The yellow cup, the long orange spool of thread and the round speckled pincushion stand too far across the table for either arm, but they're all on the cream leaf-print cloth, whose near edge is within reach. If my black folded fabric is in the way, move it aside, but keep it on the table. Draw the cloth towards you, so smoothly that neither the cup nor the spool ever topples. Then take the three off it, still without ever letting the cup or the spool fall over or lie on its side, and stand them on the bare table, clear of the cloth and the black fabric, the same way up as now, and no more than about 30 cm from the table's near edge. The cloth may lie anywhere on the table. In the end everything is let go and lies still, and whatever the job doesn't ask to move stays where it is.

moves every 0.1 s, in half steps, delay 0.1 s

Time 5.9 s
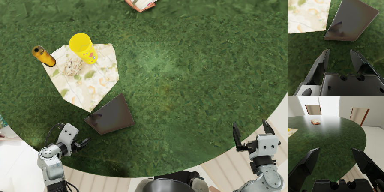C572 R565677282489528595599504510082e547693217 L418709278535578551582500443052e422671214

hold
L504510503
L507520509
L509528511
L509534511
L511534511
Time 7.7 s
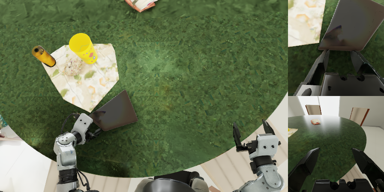C572 R565677282489528595599504510082e547693217 L428717289537578551580501440052e424676223

L526502517498508500500
L526504515498506500500
L526506515498506500500
L530506516498506500500
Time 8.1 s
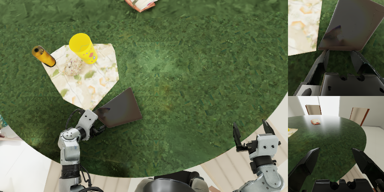C572 R565677282489528595599504510082e547693217 L433717292539578549577501437052e424676227

L530504516498508500500
L526506515498506500500
L526504515498506502500
L528506515498506502500
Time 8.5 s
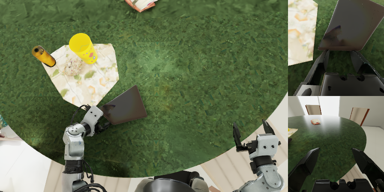C572 R565677282489528595599504510082e547693217 L438717295541578547575501434052e425677230

L530504516498506500500
L532504516500508500500
L532504516498508500500
L523506509
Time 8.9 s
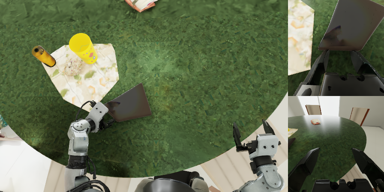C572 R565677282489528595599504510082e547693217 L442717298542578546573501431052e426677233

L524506511
L526506511500504500500
L532504516500506498500
L532504516500508500500
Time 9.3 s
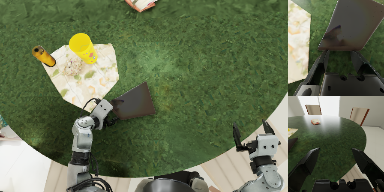C572 R565677282489528595599504510082e547693217 L446717300543578545571501429052e428678236

L534504516498508500500
L525506509498506500500
L525506509
L528504511498506500500
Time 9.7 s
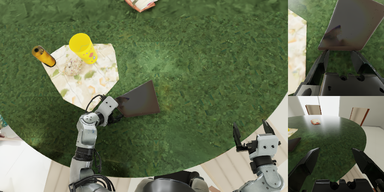C572 R565677282489528595599504510082e547693217 L450717303545578543568501427052e430678240

L536502516500508500500
L534504514500508500500
L536504514498508500500
L526502511
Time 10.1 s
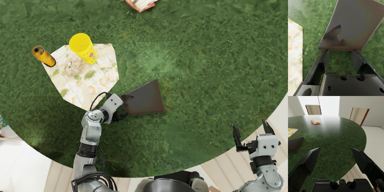C572 R565677282489528595599504510082e547693217 L455717305547578541565501424052e431678243

L528502511498506500500
L532504510500506500500
L538502513500508498500
L536502514500508500500
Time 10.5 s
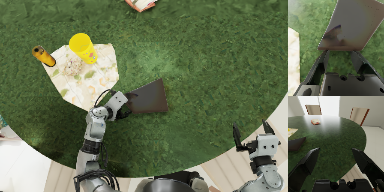C572 R565677282489528595599504510082e547693217 L460717307548578540563501423052e434679246

L536502514500508500500
L529502508500506500500
L529500508500506500500
L532498512500506500500
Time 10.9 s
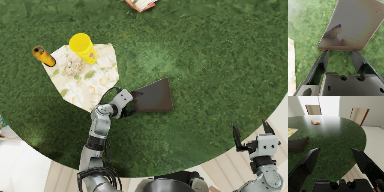C572 R565677282489528595599504510082e547693217 L464718309549579538561500421052e437679249

L538498513500508500500
L540500513500508500500
L540500513500508500500
L530500510500508500500
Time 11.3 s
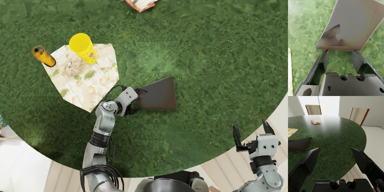C572 R565677282489528595599504510082e547693217 L469718311550578536558500419052e439679251

L529500508502508502500
L534498510502508502500
L542494513502510500500
L542496513502510500500
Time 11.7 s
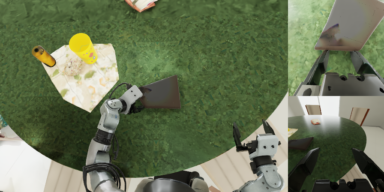C572 R565677282489528595599504510082e547693217 L474718313551579534556500417052e442679254

L540498511502508500500
L534496510502508500500
L532494510502508500500
L531496508502508502500
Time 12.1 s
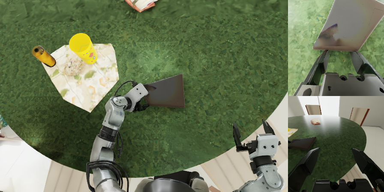C572 R565677282489528595599504510082e547693217 L478718314552579533553500416052e445678256

L535496508502508500500
L533494508502508500500
L529494508502508500500
L527494507502508502500
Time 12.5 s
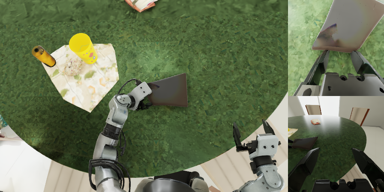C572 R565677282489528595599504510082e547693217 L482718315553579531551500414052e448678258

L527494507502506500500
L527494505502506500500
L527494505502506500500
L523494503502506502500
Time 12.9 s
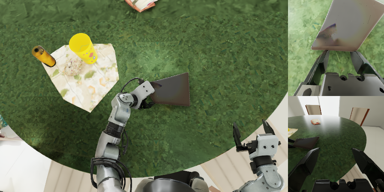C572 R565677282489528595599504510082e547693217 L484718316553579531550500414052e449677259

L523494503502506500500
L521494503502506500500
L523494505502506500500
L523494505502506500500
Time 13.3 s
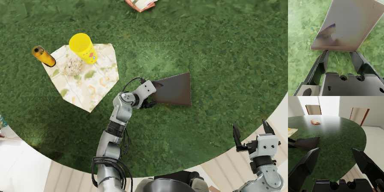C572 R565677282489528595599504510082e547693217 L485718316554579530549500413052e450677260

L523494503502506500500
L523494503502506500500
L525494503502506502500
L525494503502506502500
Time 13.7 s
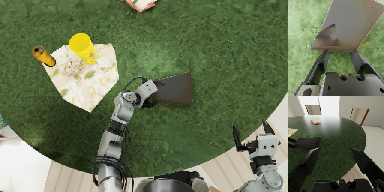C572 R565677282489528595599504510082e547693217 L487718317554579530548500413052e452677261

L523494503502506502500
L521494503502506500500
L521494503502506500500
L518494502504506499500
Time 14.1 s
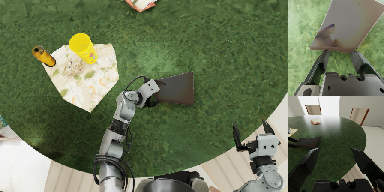C572 R565677282489528595599504510082e547693217 L488718317554579529548500412052e453676261

L516494502502506500500
L516494500
L514494500
L514494500
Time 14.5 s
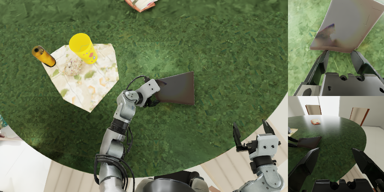C572 R565677282489528595599504510082e547693217 L489718317555579529547500412052e453676261

L512494500
L508494501
L504496501
hold
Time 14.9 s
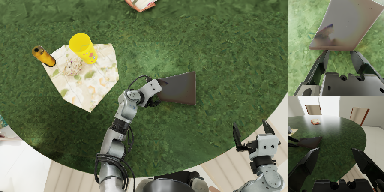C572 R565677282489528595599504510082e547693217 L490718317555579528545500411052e454676262

hold
hold
hold
hold
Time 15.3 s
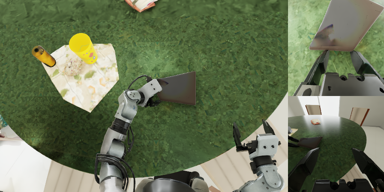C572 R565677282489528595599504510082e547693217 L490718317555579528545500411052e454676262

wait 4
L487498496500500500494
L479496491500498500494
L470492488
L472492487
L473490491500498498500
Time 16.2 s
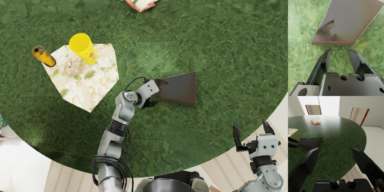C572 R565677282489528595599504510082e547693217 L487717316554579529546501411046e451676260

L471490494500496498500
L467488494500494498500
L467488494500492498500
L467488494500492498500
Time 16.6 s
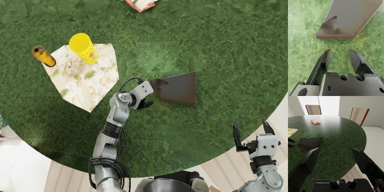C572 R565677282489528595599504510082e547693217 L482716315553579530548502412046e447676259

L465488496498492498500
L465488496498492498500
L473492497498494498500
L473494495500494500500
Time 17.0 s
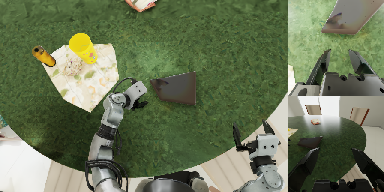C572 R565677282489528595599504510082e547693217 L477713315552579532551501414046e444676257

L469496496500494500500
L463496495500492500500
L463494497498492498500
L463494497498492498500
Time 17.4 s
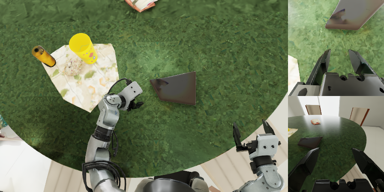C572 R565677282489528595599504510082e547693217 L472713314551579534554502416046e441676256

L461494497498490498500
L461496495498490498500
L465496496500492498500
L467496496500492500500
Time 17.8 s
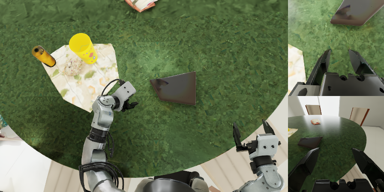C572 R565677282489528595599504510082e547693217 L466712314549580536557501418046e439675254

L465498496500492500500
L461498497500492500500
L459500495500492498500
L459500495500492498500
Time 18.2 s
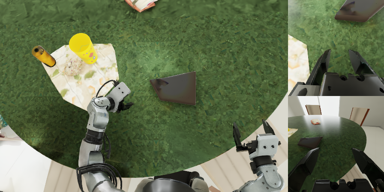C572 R565677282489528595599504510082e547693217 L460712313547580538561501421046e436675252

L459500497500490500500
L459500497500490500500
L463500497500492500500
L463500497500492500500
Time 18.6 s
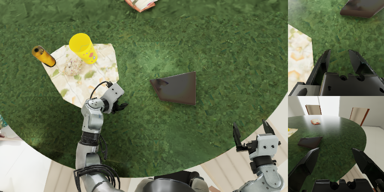C572 R565677282489528595599504510082e547693217 L455712312546580539564501423046e434674251

L461500497500492500500
L459500495500490500500
L457500495500490500500
L457500495500490500500
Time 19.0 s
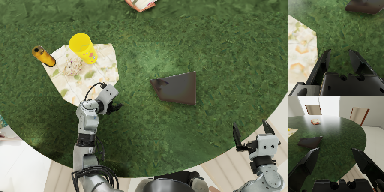C572 R565677282489528595599504510082e547693217 L449712312544580541567502426046e433673249

L457500495500492500500
L457500495498492500500
L461500497498492500500
L461500495500492500500
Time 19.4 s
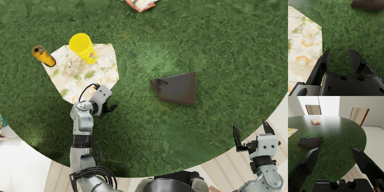C572 R565677282489528595599504510082e547693217 L444712312542580542570501428046e431673248

L461498497500492500500
L457500495500490500500
L459500495500490500500
L461498495500492500500
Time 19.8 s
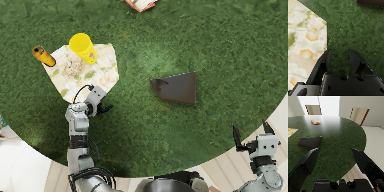C572 R565677282489528595599504510082e547693217 L438712311540580544573501432046e430672248

L463500495500492500500
L465500494500492500500
L469498496500494502500
L471500496
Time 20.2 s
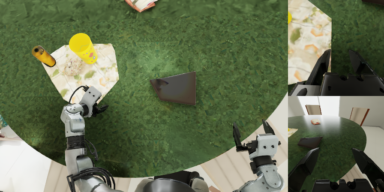C572 R565677282489528595599504510082e547693217 L435712311539580545575501434046e430671247

L473500495500494500500
L473500495
L475498495
L475500495498494502500
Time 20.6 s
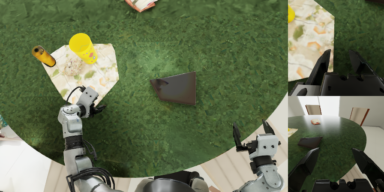C572 R565677282489528595599504510082e547693217 L432712311539580546576500435046e430671247

L477500495498494502500
L477498497
L477498495
L477498497
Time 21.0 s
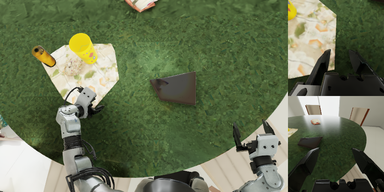C572 R565677282489528595599504510082e547693217 L430712310538580546577500437046e429670247

L479500497501496504500
L479500497
L479498495
L477498495
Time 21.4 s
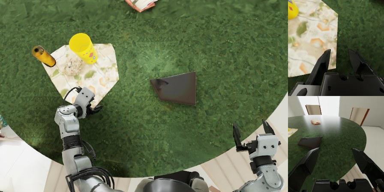C572 R565677282489528595599504510082e547693217 L429712310538580547578500437046e429670248

L477500495500494502500
L477500495
L479498497
L481500494
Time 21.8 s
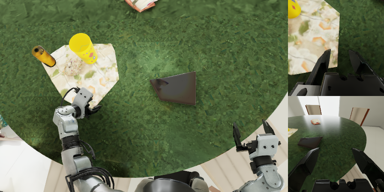C572 R565677282489528595599504510082e547693217 L427713310537580548579500439046e429670248

L485498496
L487498496
L487498496
L487498496
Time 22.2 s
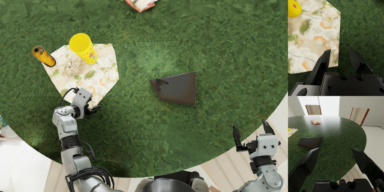C572 R565677282489528595599504510082e547693217 L426712310537580548579501439046e429670248

L492500497
L494500499
L496500499
hold
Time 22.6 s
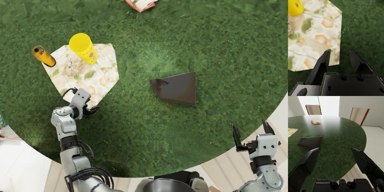C572 R565677282489528595599504510082e547693217 L425712310536580548579501439046e429669247

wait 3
L500502500
L500506500
L500510498
L500514498
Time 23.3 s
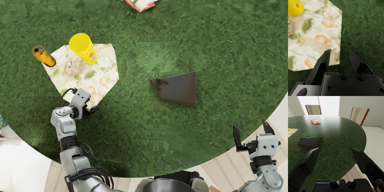C572 R565677282489528595599504510082e547693217 L424712310535580548579502439046e429669247

L502514498498500500500
L502510498
L502510500
L502512500
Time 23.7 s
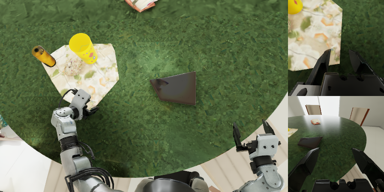C572 R565677282489528595599504510082e547693217 L424714309535580548579501439046e429670247

L502514498498502498500
L502514498
L502514498
L504510499
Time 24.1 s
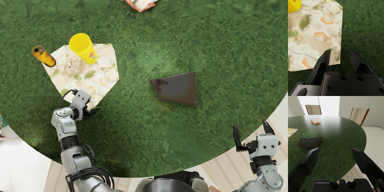C572 R565677282489528595599504510082e547693217 L424715309536581547579501439046e429670248

L504510499
L504510499
L504514499
L504514499
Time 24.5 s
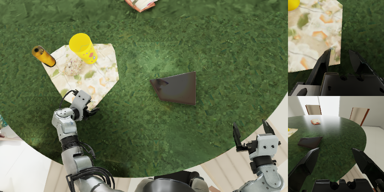C572 R565677282489528595599504510082e547693217 L424716309536581547579501438046e430670248

L504512499
L502510500
L504512499500502500500
L504514499
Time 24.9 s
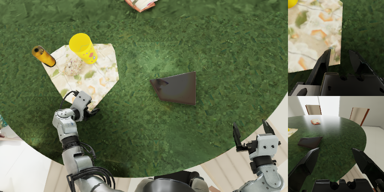C572 R565677282489528595599504510082e547693217 L424718309536581547579501438046e430671248

L504512501
L504514499
L504514498
L504516498
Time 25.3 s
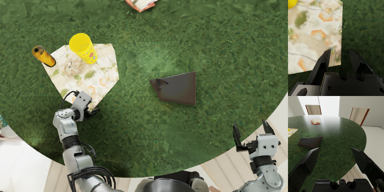C572 R565677282489528595599504510082e547693217 L424718309536580548578502437046e430671249

L504520498
L503520496
L500500500500500500500
L500500500
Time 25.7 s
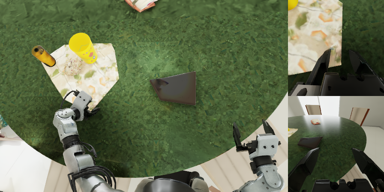C572 R565677282489528595599504510082e547693217 L424718310537579549578502437046e431671249

hold
hold
hold
L500506500500500500460
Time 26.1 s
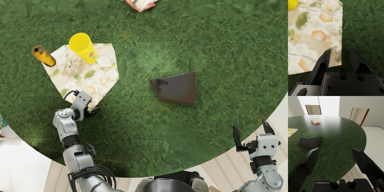C572 R565677282489528595599504510082e547693217 L424718310537579549578503437046e431671249

L500508500500500500460
L502508498500500500468
L504508498498500498488
L504508498498500498492
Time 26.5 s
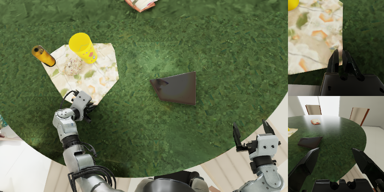C572 R565677282489528595599504510082e547693217 L423718310536579549578503437009e431671249

L504508498498500498492
L504508498498500500492
L504508498
L504506498
